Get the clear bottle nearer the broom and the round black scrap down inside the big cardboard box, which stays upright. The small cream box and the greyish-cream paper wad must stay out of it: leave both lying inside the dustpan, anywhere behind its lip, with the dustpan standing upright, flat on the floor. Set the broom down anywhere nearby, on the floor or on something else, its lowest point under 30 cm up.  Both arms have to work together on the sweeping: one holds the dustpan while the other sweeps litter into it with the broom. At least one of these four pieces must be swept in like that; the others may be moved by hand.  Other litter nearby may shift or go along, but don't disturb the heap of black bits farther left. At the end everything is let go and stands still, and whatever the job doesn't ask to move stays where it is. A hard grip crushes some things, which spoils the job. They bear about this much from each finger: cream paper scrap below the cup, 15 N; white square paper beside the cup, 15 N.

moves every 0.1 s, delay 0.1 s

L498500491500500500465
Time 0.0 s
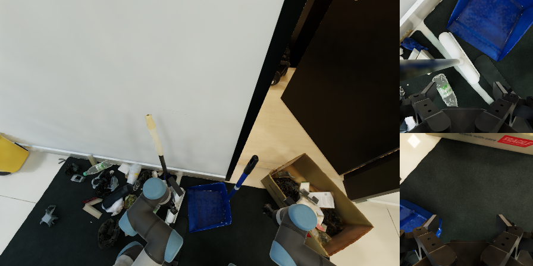C556 R580718267502600503560501420085 L456720288501600501562500422085

L497500482500500500465
L491503472500502497468
L486506469501504493483
L476513484502509483500
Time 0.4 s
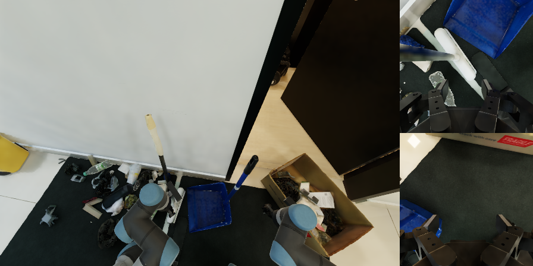C556 R580718267502600503560501420085 L454720282503600502561499421050

L469518502504513475500
L464523518505517467500
L465525521505519465500
L475524527504519464500
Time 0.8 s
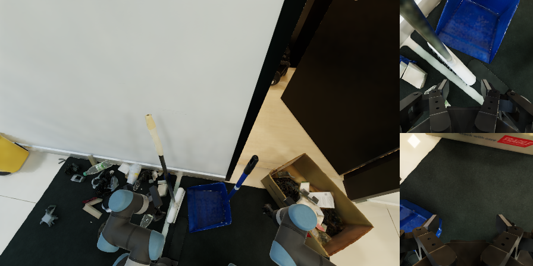C556 R580718267502600503560501420085 L444725283536593504544487411050

L486521530504519464500
L501515532504517467500
L509512532505516470500
L511508523503511479500
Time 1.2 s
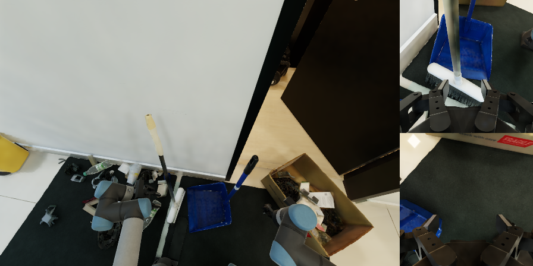C556 R580718267502600503560501420085 L440732294572569496514480403050

L508506516502508485500
L503502506500503494500
L501502503
hold
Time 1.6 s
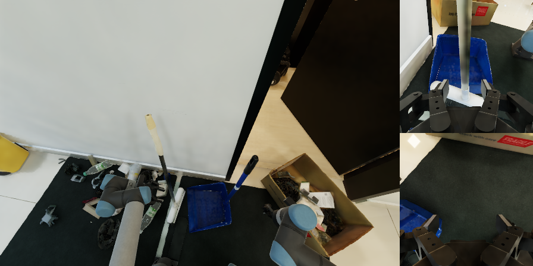C556 R580718267502600503560501420085 L443733299582556490501481402050

hold
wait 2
L507501499
L515501499
L529501499
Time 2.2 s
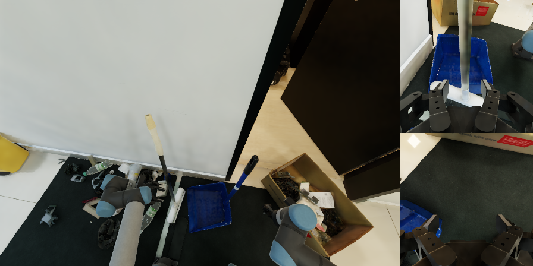C556 R580718267502600503560501420085 L444734299582556490501481402050

L537501499
L535500499
L527500499
L514500499
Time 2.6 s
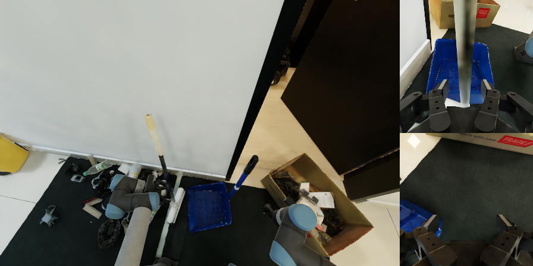C556 R580718267502600503560501420085 L455734300582556490502481402050

L507500499
hold
hold
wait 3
L500500499500500500460
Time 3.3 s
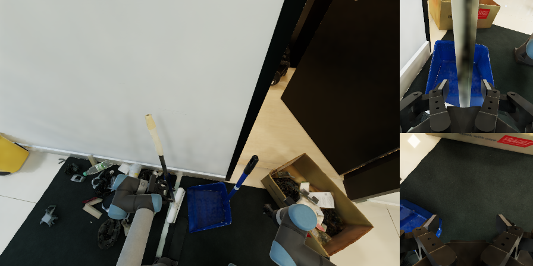C556 R580718267502600503560501420085 L458734300582556490501481402050

L500500499500500500460
L500500500500500500460
L500500500500500500469
L500500500499500500483
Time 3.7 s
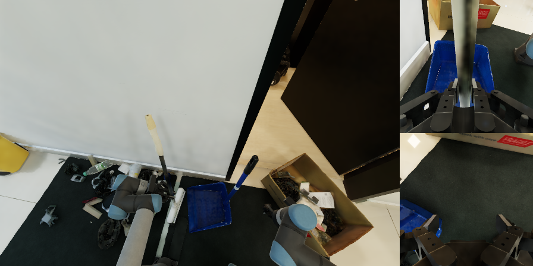C556 R580718267502600503560501420085 L458734299582556490501481402017

L500500500499500500482
L500500500500500500482
hold
hold
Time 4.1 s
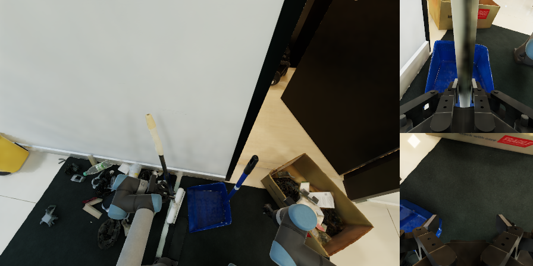C556 R580718267502600503560501420085 L458734299582556490501480402017

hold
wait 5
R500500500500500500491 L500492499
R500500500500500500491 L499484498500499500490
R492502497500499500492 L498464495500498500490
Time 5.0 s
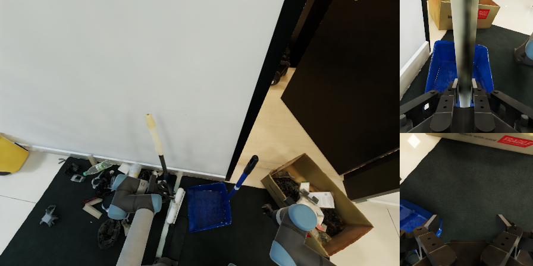C556 R580718267502600503560501420080 L458733299582556490501480402017

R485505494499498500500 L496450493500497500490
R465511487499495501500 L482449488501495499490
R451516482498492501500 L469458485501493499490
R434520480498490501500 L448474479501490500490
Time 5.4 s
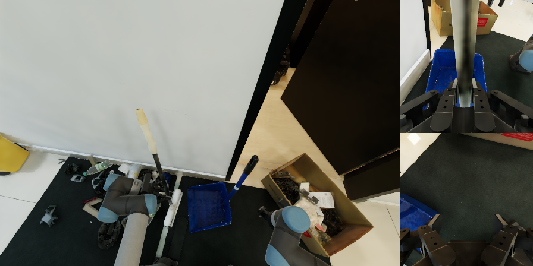C556 R572721264502600502563501422076 L454717296583555493506480402017

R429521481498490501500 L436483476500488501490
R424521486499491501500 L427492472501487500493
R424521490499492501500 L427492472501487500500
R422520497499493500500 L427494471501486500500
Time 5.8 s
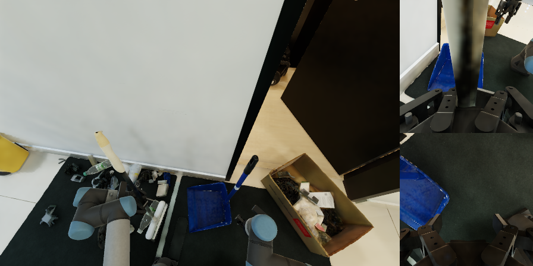C556 R546728258500600501572500431076 L432711286583555505520480404000

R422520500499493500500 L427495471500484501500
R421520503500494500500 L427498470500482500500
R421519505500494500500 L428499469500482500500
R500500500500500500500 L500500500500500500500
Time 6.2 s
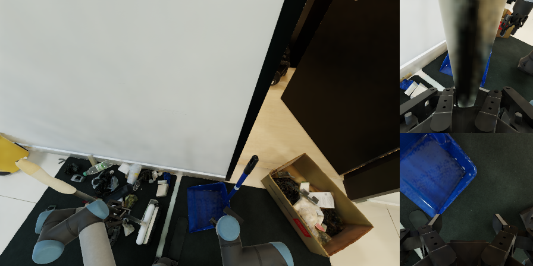C556 R518735258500600500578500437076 L405710276580555522539480410000

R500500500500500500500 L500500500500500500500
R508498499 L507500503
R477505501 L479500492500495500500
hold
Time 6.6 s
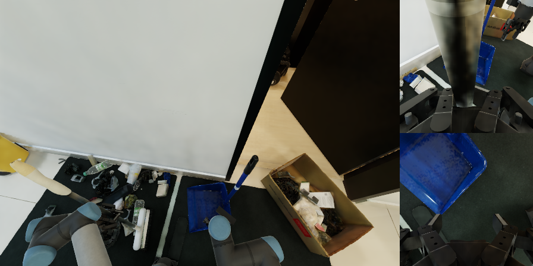C556 R514736258500600500578500438076 L402710274580555525542479412000

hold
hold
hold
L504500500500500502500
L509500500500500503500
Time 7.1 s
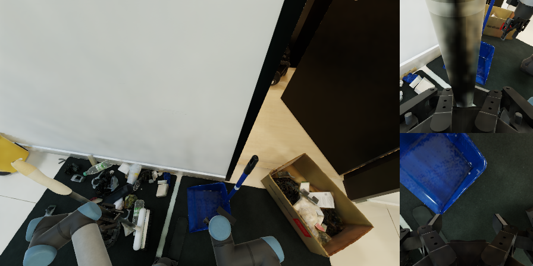C556 R514736258500600500578500438076 L402710274580555524542479411000

L514501500500500505500
L516501500500500505500
L517501499500500505500
L518501499500500505500
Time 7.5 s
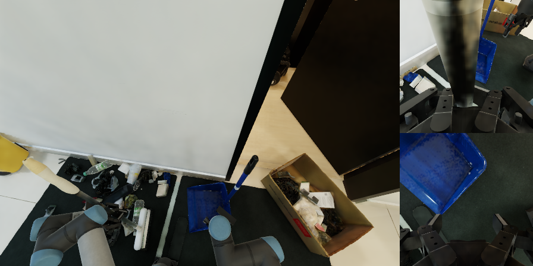C556 R514736258500600500578500438076 L407710275576560524543482411000

L516502499500500505500
L515502500500500505500
L509502499
L505501499
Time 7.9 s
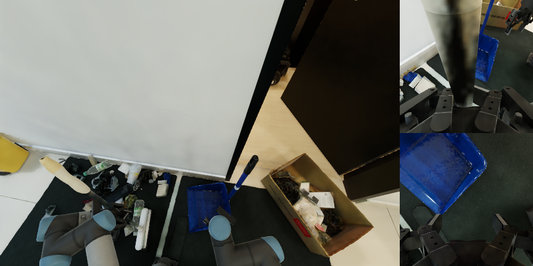C556 R514736258500600500578500438076 L412710275573564525544484411000

hold
hold
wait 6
L500500500500500500540
L499500500500500500540
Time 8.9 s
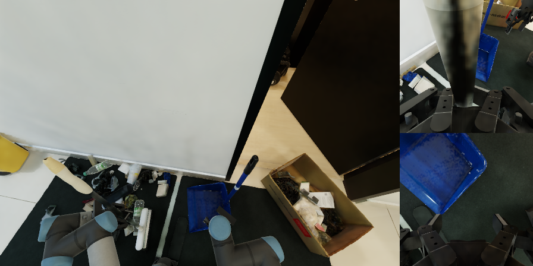C556 R514736258500600500578500438076 L413710274572565525544485411001

L499500500500500500540
L499500500500500500534
L499500500500500500522
L498502499500500499509
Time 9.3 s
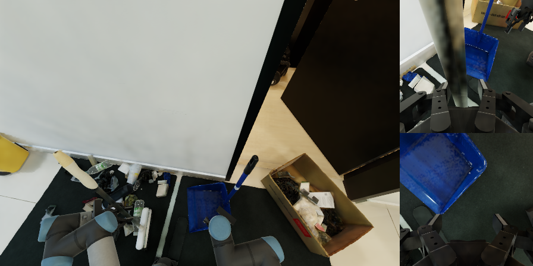C556 R514736258500600500578500438076 L413711274572565524544485411045

L496512496500501498500
L494522493500503497500
L492532489500504496500
L491536488500505495500
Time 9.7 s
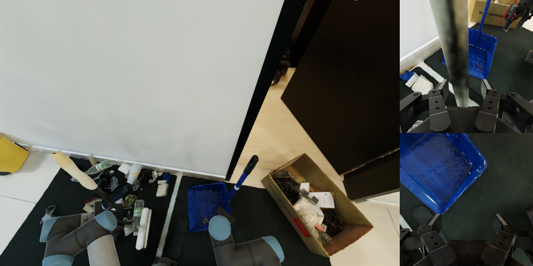C556 R514736258500600500578500438076 L411716273574563523541484410050

L490539487500505494500
L491539487500505494500
L492533489500504495500
L494526491500503496500
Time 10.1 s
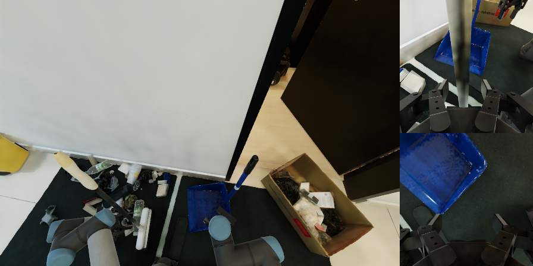C556 R514736258500600500578500438076 L408729268580558518534481408050

L497514495
L499506497
hold
hold
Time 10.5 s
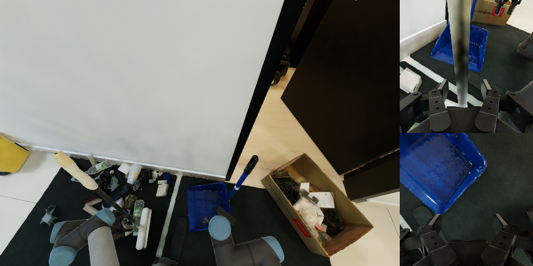C556 R514736258500600500578500438076 L407734267582556516532481407050

hold
L502501502
L505501505
L507500506
L507499506500501501500
L505499504
L503500502
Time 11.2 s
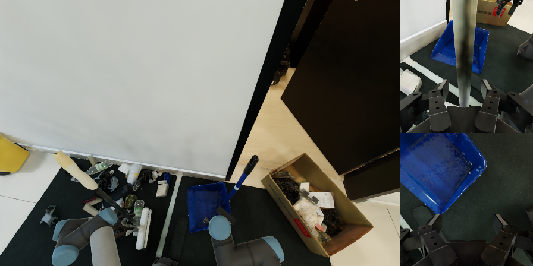C556 R514736258500600500578500438076 L409734268581556516532481407050

hold
hold
hold
L500499500500500500460
L500499500500500500460
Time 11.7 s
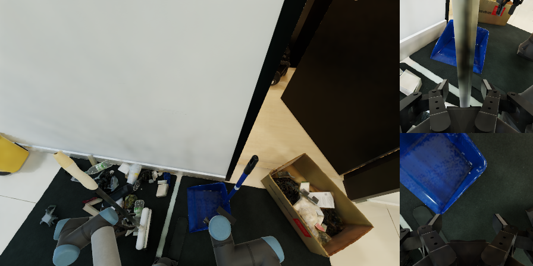C556 R514736258500600500578500438076 L410734269581556516531481407049

L500500500500500500460
L500500501500500500468
L500500501500500500483
L500500500500500500482
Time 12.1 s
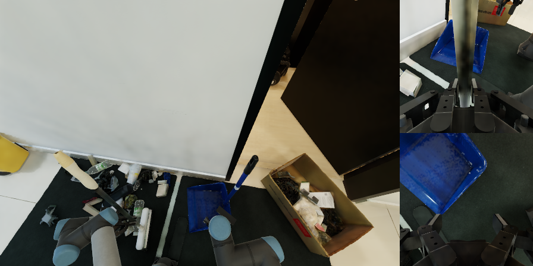C556 R514736258500600500578500438076 L410734269581556516531481407017

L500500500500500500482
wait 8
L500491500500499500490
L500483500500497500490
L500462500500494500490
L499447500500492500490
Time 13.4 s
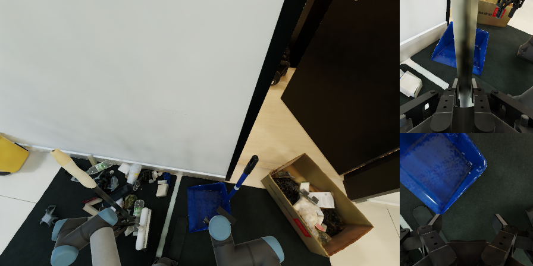C556 R514736258500600500578500438076 L410730269581556517533480408017

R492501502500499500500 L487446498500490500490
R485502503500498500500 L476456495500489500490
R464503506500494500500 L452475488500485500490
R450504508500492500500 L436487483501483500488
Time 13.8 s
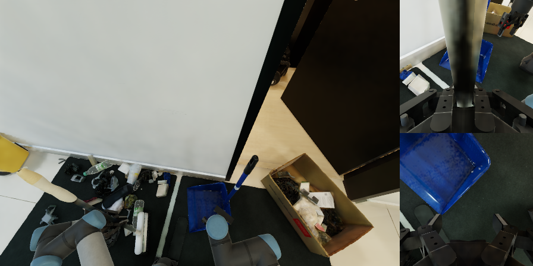C556 R510737259500600500579500439076 L404713267578556527545480413009

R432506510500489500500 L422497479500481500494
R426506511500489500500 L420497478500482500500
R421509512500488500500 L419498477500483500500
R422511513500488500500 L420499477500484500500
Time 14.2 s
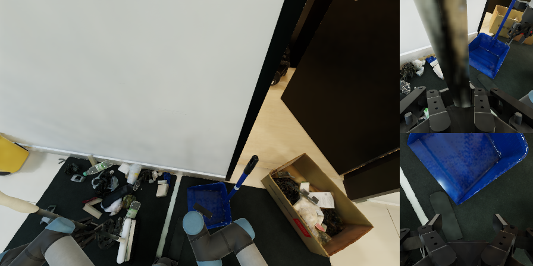C556 R487738263500600500586500450076 L377710260570556544563480425000

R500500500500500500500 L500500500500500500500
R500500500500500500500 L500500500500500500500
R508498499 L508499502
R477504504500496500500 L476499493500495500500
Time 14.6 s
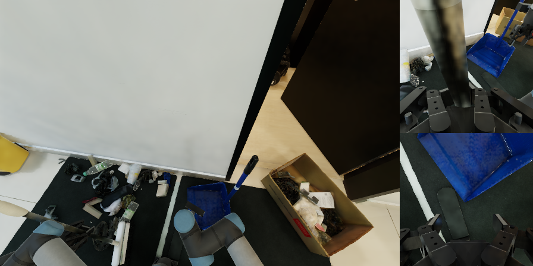C556 R479739264500600500588500453076 L369710258568556548567480429000

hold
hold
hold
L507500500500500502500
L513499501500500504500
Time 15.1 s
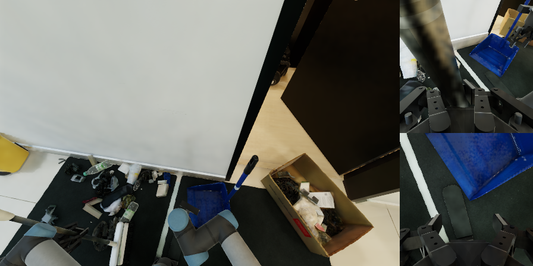C556 R476740265500600500589500455076 L366710257566556550569480431000

L521499502499500507500
L524499502499500508500
L527500503499501509500
L527500503499501509500
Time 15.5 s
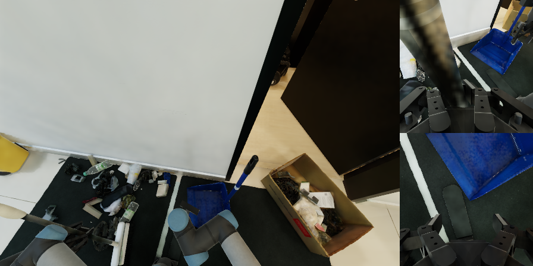C556 R476740265500600500589500455076 L374710258561561550571485431000

L527501503499500508500
L527502502499500508500
L523503502499500507500
L520503502499500507500
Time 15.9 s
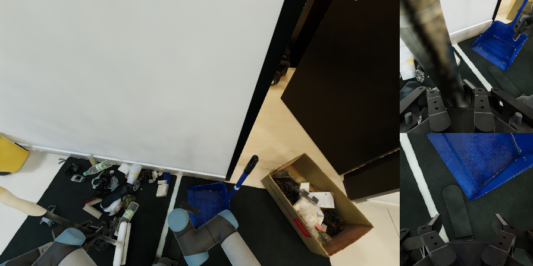C556 R476740265500600500589500455076 L383710259555568549572492431000

L511502501500500504500
L505501501
hold
hold
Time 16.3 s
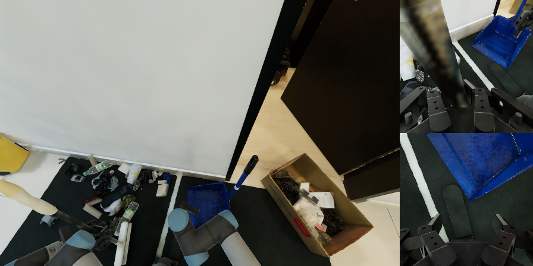C556 R476740265500600500589500455076 L387711259551571549572495431000

hold
hold
L500500500499500500540
L500500500499500500540
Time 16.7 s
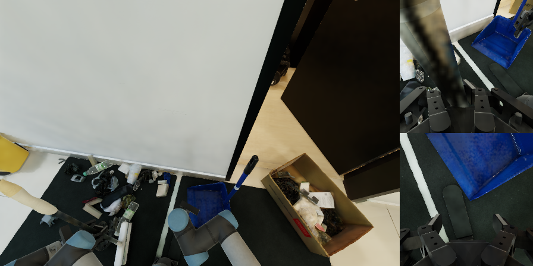C556 R476740265500600500589500455076 L387711259551571548572495431001

L500499499500500500540
L500499499500500500540
L499500499500500499530
L499502499500500499518
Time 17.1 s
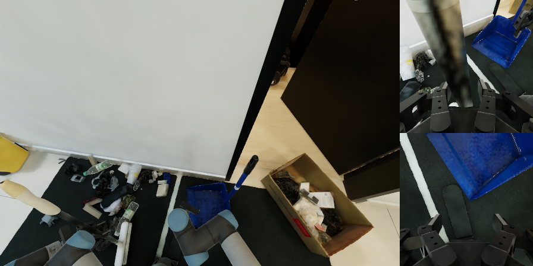C556 R476740265500600500589500455076 L387711259552571548572495431047

L497512495500500497500
L496522490500500496500
L494532486499500493500
L494536485499500493500
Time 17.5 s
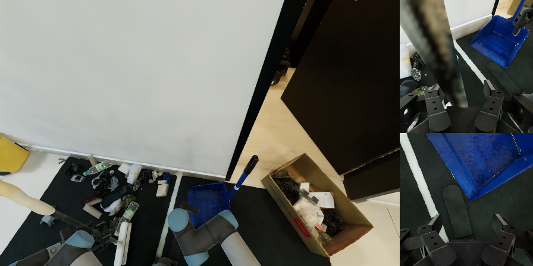C556 R476740265500600500589500455076 L386716257554569548571492430058

L494538485499500492500
L495539484500500492500
L495532487500500493500
L496526489500500494500
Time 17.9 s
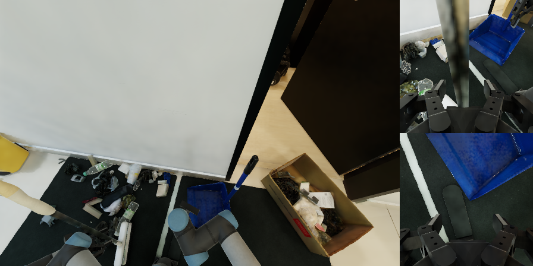C556 R476740265500600500589500455076 L384729252561564547570485430058

L498513494
L500506497
hold
hold
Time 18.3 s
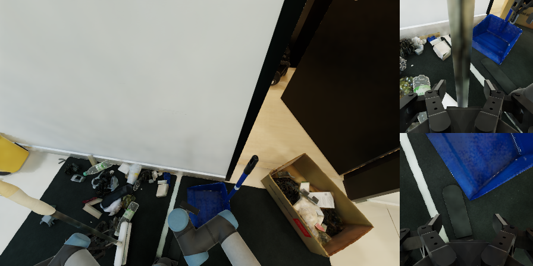C556 R476740265500600500589500455076 L383734250563561547569482430058

L500501499500500500460
L500501499500500500460
L500500499500500500460
L500500500500500500460
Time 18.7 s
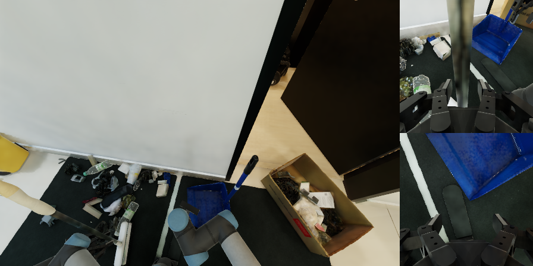C556 R476740265500600500589500455076 L383734250563561547569482430032

L500500500500500500476
L500500500500500500482
L500500500500500500482
L500500500500500500482
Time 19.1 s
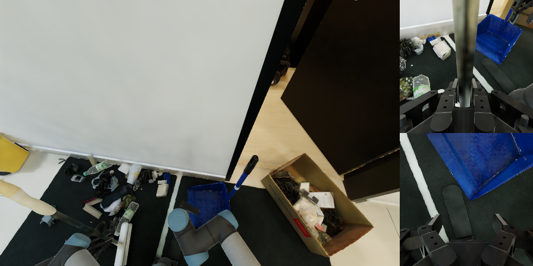C556 R476740265500600500589500455076 L383734250563561547569482430018

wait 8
R506498500503499499476 L501494500
R512497501505498498476 L502488499
R528493503511496496478 L504483500
R539490505515495494494 L506483502500501501490
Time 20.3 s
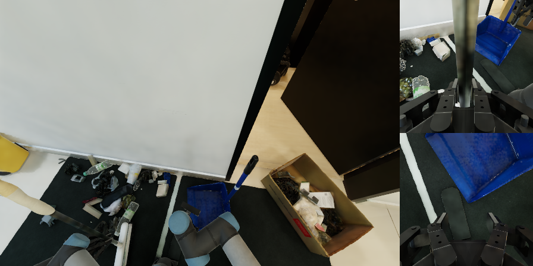C556 R479740265502600504590500456055 L384732250564561547569482430018

R558485506523492492500 L510486505500503501490
R567482508527491490500 L513490508500504501490
R575479510530490489500 L516494510500505500490
R574477512531490489500 L518495511500506500490
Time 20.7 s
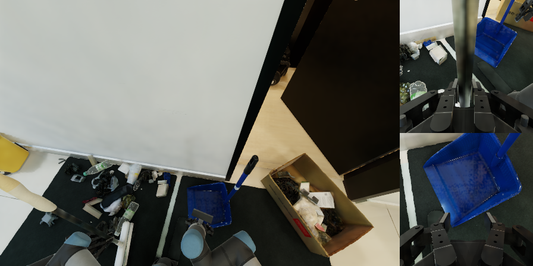C556 R499735267510594533594501466052 L387728251565561545567482428018

R570475518532489491500 L518496510500506500490
R565472523532488492500 L516497509500505500490
R552474526528490493500 L509498505
R541477525524491495500 L504499503
